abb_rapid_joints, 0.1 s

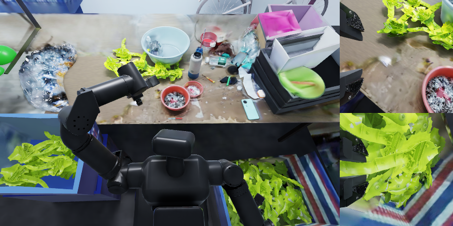R joints 61 -24 -9 -80 -57 -10 -24, -121 -608 -346, 15 -62 -77, -71 -61 35, 26. L joints 17 154 43 -110 121 67 5, 460 213 217, 45 19 -87, -73 -48 -48, 59. Camera -143 39 1073, 49 -3 -87, -3 -100 2
T_ROB_R: MoveAbsJ [61.3,-23.8,-9.2,-80.3,-56.8,-9.9,-24.4], vmax, fine, tool0;
T_ROB_R: g_MoveTo 25.6;
T_ROB_L: MoveAbsJ [16.9,154.5,43.2,-109.9,120.8,66.6,5.5], vmax, fine, tool0;
T_ROB_L: g_MoveTo 58.6;

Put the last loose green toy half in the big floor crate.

T_ROB_R: MoveAbsJ [59.1,-23.7,-8.9,-77.7,-57.3,-9.2,-23.8], vmax, fine, tool0;
T_ROB_R: g_MoveTo 7.9;
T_ROB_L: g_MoveTo 58.5;
